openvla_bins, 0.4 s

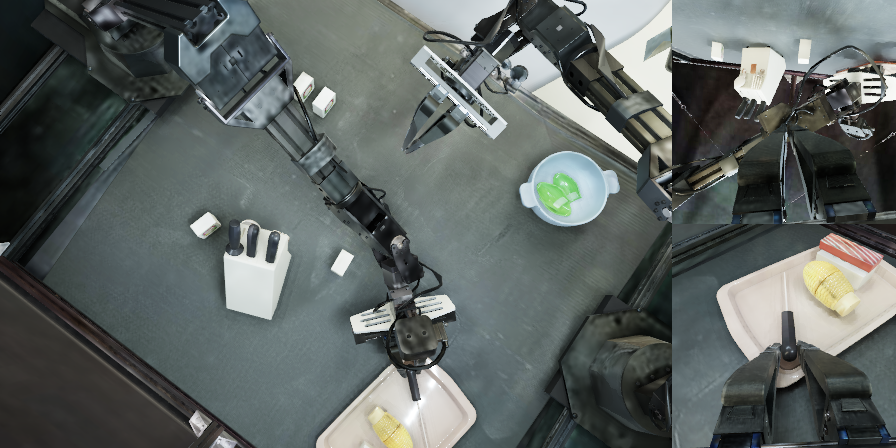R 114 223 719, 19 93 32, -98 21 -4, 13. L 100 -108 640, -64 71 30, 76 64 11, 0. Camera 763, 0 -15 -99

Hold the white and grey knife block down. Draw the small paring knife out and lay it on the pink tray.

128 128 128 127 128 128 114 128 128 129 127 128 128 0
